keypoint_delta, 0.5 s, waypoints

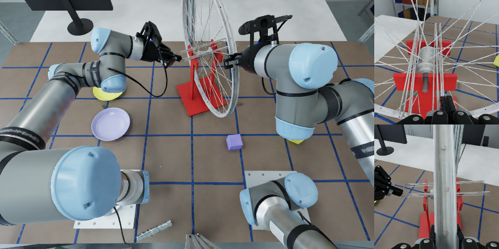R 142 451 472, -26 64 72, 94 0 34, 24. L -38 579 599, 78 55 30, 35 0 -94, 4. Camera 942, 0 89 46, 100 0 0

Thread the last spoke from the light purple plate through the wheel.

R500500500522500508477500491 L507504509499499503502499495
